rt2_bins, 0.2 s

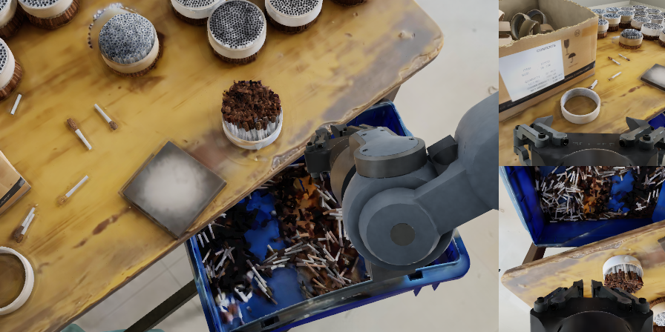R 416 -119 101, 58 -10 -81, 11 99 -4, 11. L 304 335 80, 79 -21 -57, -25 -97 0, 103. Camera 143 78 904, 31 -11 -95, -33 -95 0

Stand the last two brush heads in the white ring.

0 127 124 129 128 128 128 227 128 128 128 128 128 128 0
